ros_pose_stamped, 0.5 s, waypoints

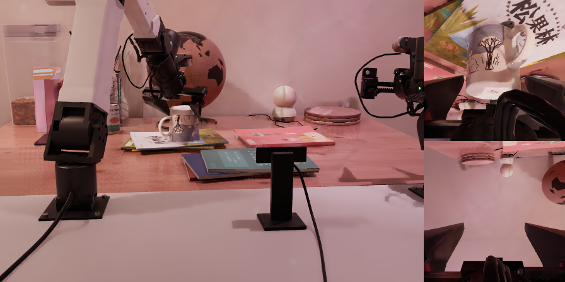R 245 -298 181, 100 1 -9, -1 100 5, 88. L 481 124 83, 52 -31 -79, 51 86 0, 87. Camera -699 153 296, 97 -8 -24, -9 -100 0
right_pose: {position: {x: 0.2447, y: -0.2981, z: 0.1809}, orientation: {x: 0.015, y: 0.736, z: 0.023, w: 0.676}}
right_gripper: {position: 0.0878}
left_pose: {position: {x: 0.4810, y: 0.1242, z: 0.0834}, orientation: {x: 0.253, y: 0.913, z: -0.087, w: 0.309}}
left_gripper: {position: 0.0872}

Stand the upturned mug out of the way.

left_pose: {position: {x: 0.4816, y: 0.1244, z: 0.0740}, orientation: {x: 0.250, y: 0.914, z: -0.082, w: 0.309}}
left_gripper: {position: 0.0749}
